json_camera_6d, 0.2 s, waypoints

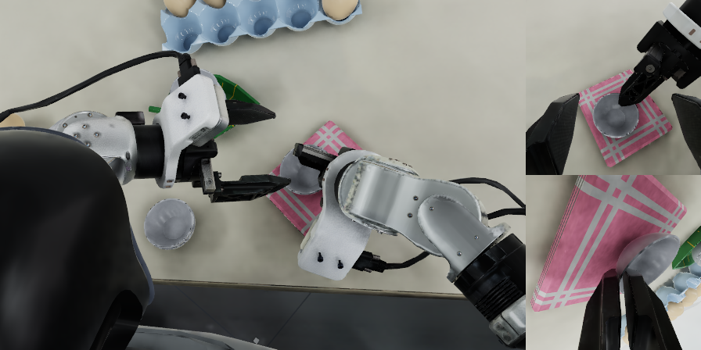R 70 -1 762, -18 -10 98, -92 -34 -20, 4. L 8 -25 696, 94 -5 34, 20 88 -43, 68. Camera 727, -24 -38 -89
{"right": {"position": [0.070, -0.001, 0.762], "rotation": [-0.352, 0.935, 0.027, -0.919, -0.340, -0.200], "gripper": 0.004}, "left": {"position": [0.008, -0.025, 0.696], "rotation": [0.274, -0.471, -0.838, 0.201, 0.881, -0.429], "gripper": 0.068}}

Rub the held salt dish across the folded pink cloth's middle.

{"right": {"position": [0.061, 0.005, 0.767], "rotation": [-0.349, 0.937, 0.012, -0.923, -0.341, -0.178], "gripper": 0.000}, "left": {"position": [0.007, -0.023, 0.698], "rotation": [0.277, -0.483, -0.831, 0.201, 0.875, -0.441], "gripper": 0.068}}
